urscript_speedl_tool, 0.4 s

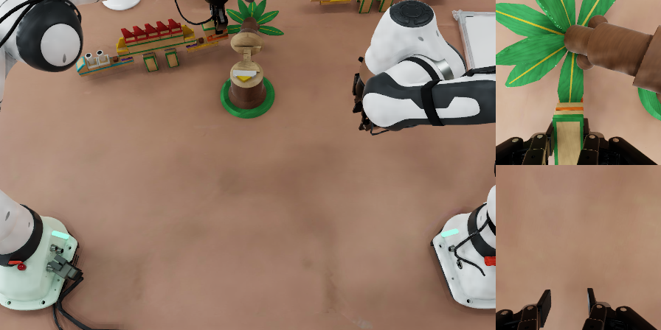R 254 885 504, 0 100 0, 19 0 -98, 46. L -105 953 849, -6 100 -2, 27 0 -96, 32. Camera 1048, -2 92 40, 100 2 0

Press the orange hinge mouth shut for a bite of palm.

speedl(in_tool([0.000, 0.000, 0.000, 0.00, 0.00, 0.00]), a=5) # right
rq_move(125) # right
speedl(in_tool([0.000, 0.000, 0.001, 0.00, -0.02, 0.00]), a=5) # left
rq_move(255) # left
